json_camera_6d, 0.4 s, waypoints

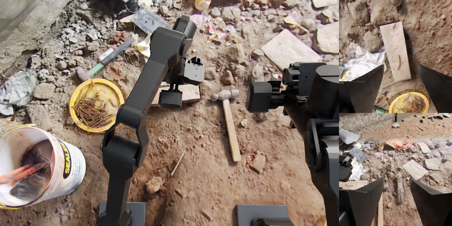R 253 -71 558, 5 -57 82, 100 -1 -7, 44. L 14 -82 781, 6 29 96, -12 95 -28, 60. Camera 836, -7 -27 -96
{"right": {"position": [0.253, -0.071, 0.558], "rotation": [-0.051, -0.821, -0.569, 0.998, -0.014, -0.069], "gripper": 0.044}, "left": {"position": [0.014, -0.082, 0.781], "rotation": [0.991, 0.095, -0.094, -0.118, 0.952, -0.281], "gripper": 0.060}}

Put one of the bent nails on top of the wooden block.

{"done": true}
